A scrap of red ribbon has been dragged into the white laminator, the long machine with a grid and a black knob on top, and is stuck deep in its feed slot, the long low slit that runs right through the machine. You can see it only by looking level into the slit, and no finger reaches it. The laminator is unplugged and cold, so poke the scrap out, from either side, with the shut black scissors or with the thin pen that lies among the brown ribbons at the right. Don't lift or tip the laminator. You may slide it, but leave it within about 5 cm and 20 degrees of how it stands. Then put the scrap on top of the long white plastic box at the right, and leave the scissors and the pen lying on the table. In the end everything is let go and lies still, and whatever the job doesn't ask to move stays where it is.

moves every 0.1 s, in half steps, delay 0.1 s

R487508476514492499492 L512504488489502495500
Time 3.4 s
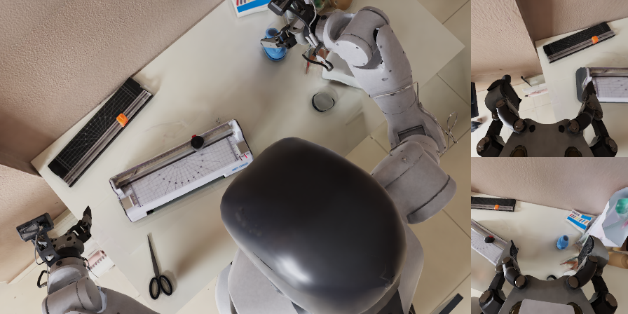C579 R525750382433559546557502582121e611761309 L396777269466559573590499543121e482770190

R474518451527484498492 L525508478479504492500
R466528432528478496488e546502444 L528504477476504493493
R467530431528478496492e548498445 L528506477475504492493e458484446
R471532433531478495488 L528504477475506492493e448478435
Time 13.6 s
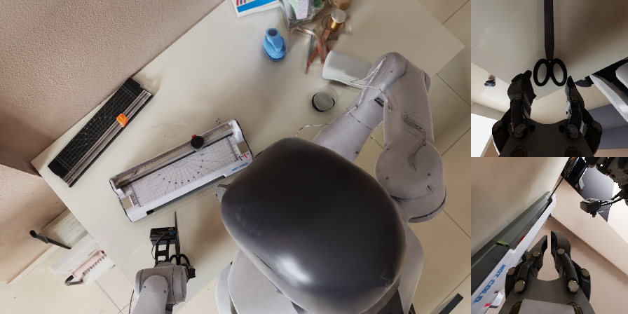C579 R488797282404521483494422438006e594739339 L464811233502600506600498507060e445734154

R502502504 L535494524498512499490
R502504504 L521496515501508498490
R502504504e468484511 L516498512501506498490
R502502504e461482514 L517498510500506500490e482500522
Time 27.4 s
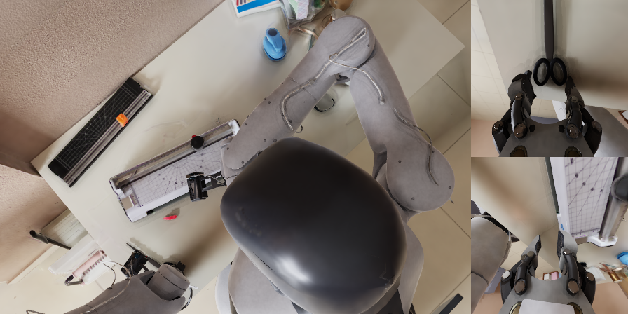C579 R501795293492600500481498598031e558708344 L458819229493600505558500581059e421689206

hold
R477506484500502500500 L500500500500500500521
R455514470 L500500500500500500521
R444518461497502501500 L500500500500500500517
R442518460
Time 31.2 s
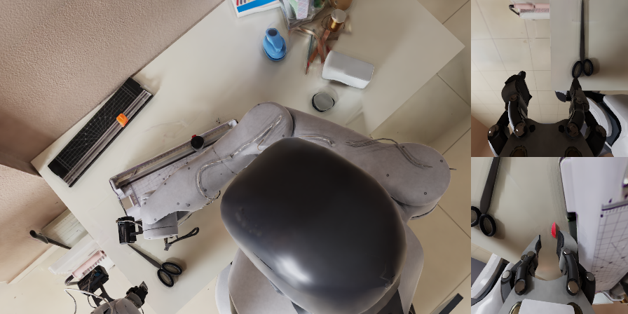C579 R455814268492600500485499599031e522726308 L434801218489598513576500565078e432659196

R499512502
R499512502
R500510500
R500508500
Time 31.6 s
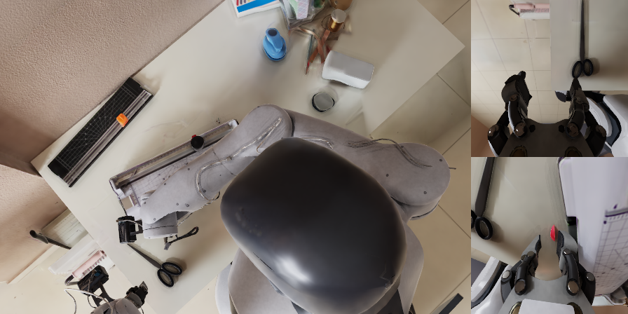C579 R455817268492600500486499599031e522727307 L434801218489598513576500565078e432659196

R500508500e505516496
R500508500e505516496
R502508497
R502506501
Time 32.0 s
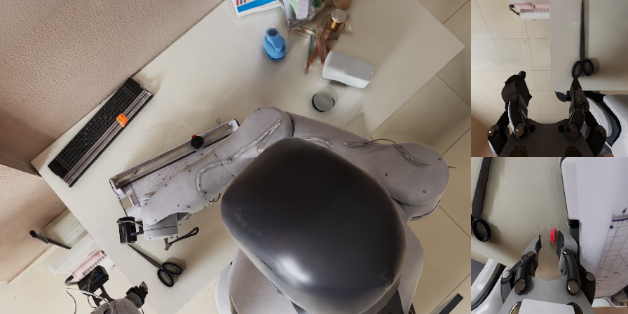C579 R455818268492600500485499599031e522729306 L434801218489598513576500565078e432659196

R502504501
R500504500
R499506502
R501506503
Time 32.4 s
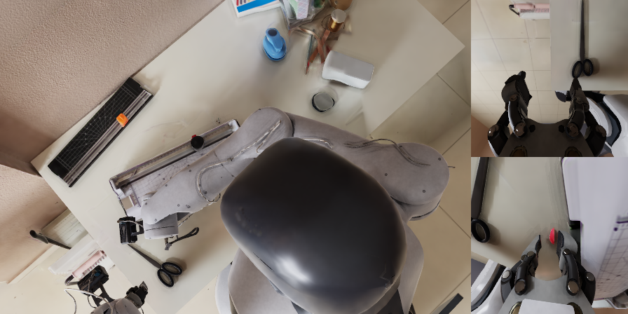C579 R455819268492600500485499599031e522730306 L434801218489598513576500565078e432659196

R502506501
R500506500
R500506500
R500500500
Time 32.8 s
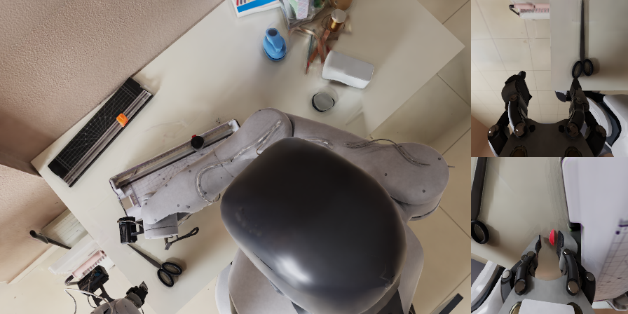C579 R455820268492600500485499599031e522730306 L434801218489598513576500565078e432659196

hold
hold
hold
R500500500500500500469
R500500500500500500469
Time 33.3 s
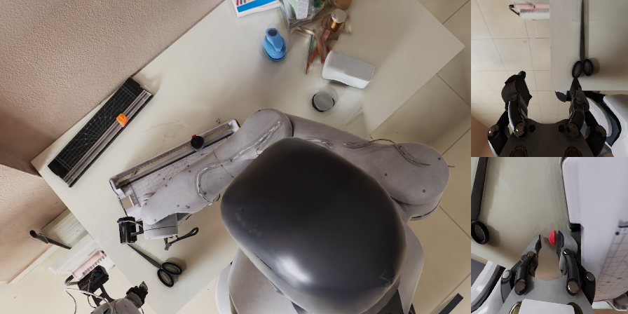C579 R455820268492600500485499599024e522730306 L434801218489598513576500565078e432659196

R500500500500500500482
R500500500500500500494
R501474498500500500495
R502450497500500500495
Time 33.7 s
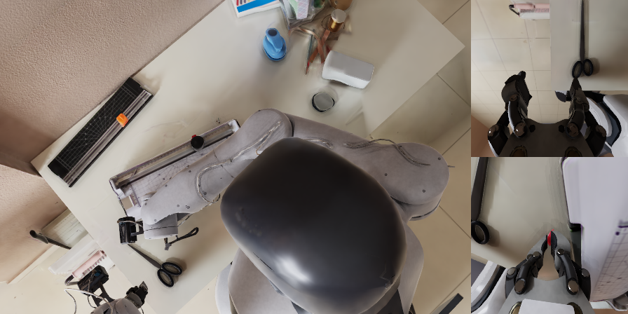C579 R455819267493600500485499599006e522729306 L434801218489598513576500565078e432659196

R499436494
R498434496
R497458498
R496484500
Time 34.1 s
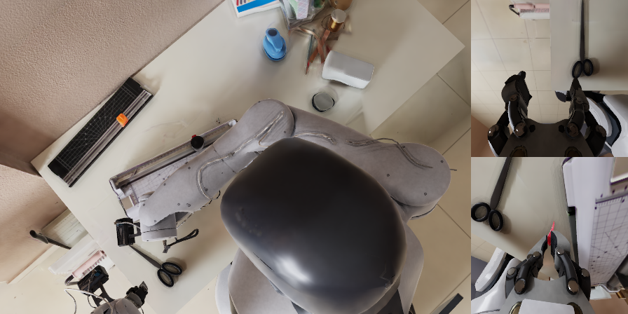C579 R456808266493600500485499599005e522724309 L434801218489598513576500565078e432659196

hold
hold
R520480510
R541462518500502500495
R547456526
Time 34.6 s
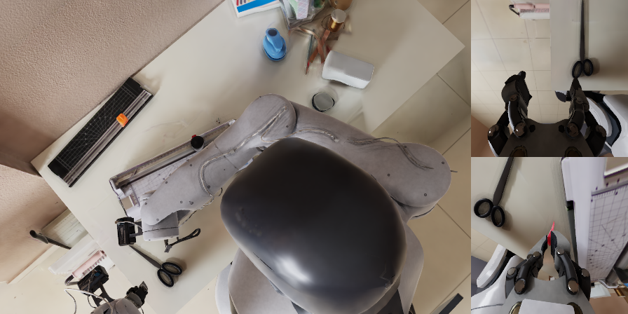C579 R458805267493600500486499599005e523722312 L434801218489598513576500565078e432659196

R548458529500502500495
R550466533500504500495
R550472537499504502495
R551480543499506502495e542468554
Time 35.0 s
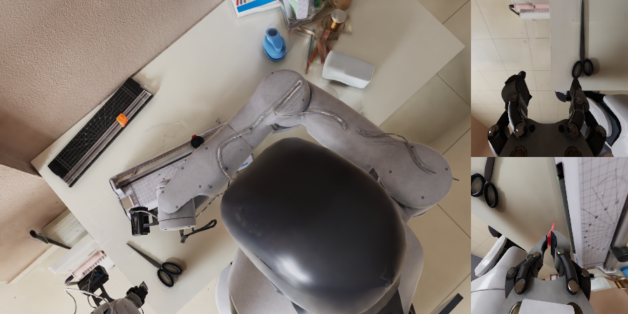C579 R469797273493600500488499599005e530718323 L434801218489598513576500565078e432659196

R552486546500506500495e544466550
R554490554503504499495
R553490551502506501496
R554492550502506501496
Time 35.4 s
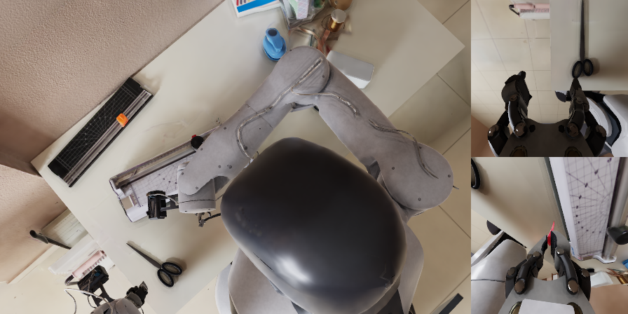C579 R479794281493600500491499600005e539713333 L434801218489598513576500565078e432659196

R554492550500506500496
R554494550500506500496
R553496551500506500496
R554498550502506501496
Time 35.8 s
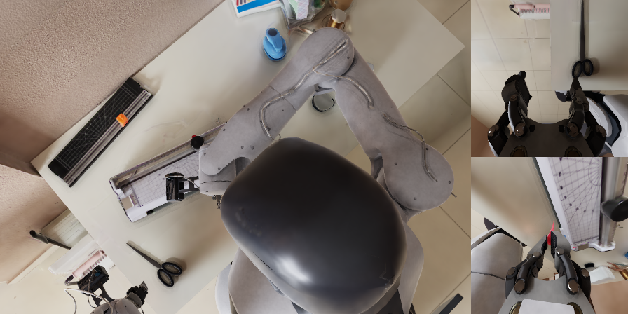C579 R491793291493600500495499600005e551711341 L434801218489598513576500565078e432659196

R553498551502506501496
R554500550500506500496
R553500551500506500496
R554500550500506500496
